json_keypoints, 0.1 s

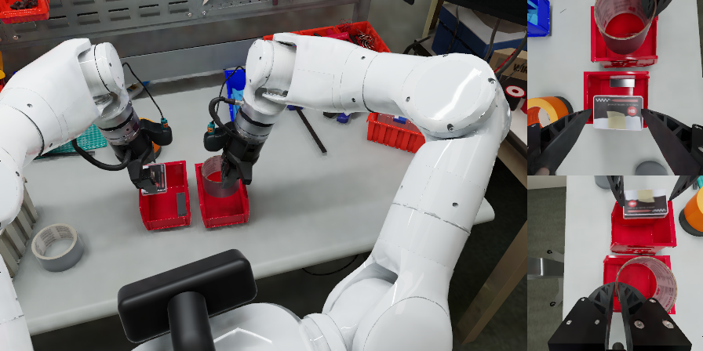R 457 -148 110, 7 36 -93, 98 -20 0, 3. L 533 -15 109, 9 -20 -98, -97 20 -13, 71. Camera -161 17 828, 62 -26 -74, -38 -93 0
{"right": {"points": [448.3, -190.5, 222.2, 445.4, -145.4, 110.4, 468.1, -149.9, 110.4]}, "left": {"points": [522.5, 8.9, 226.3, 489.4, -6.1, 103.2, 577.6, -24.6, 115.3]}}

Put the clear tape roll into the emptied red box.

{"right": {"points": [447.0, -205.9, 251.4, 446.8, -161.2, 139.6, 466.4, -165.2, 139.7]}, "left": {"points": [518.6, -1.5, 225.6, 505.6, -20.6, 105.2, 553.8, -30.7, 111.9]}}
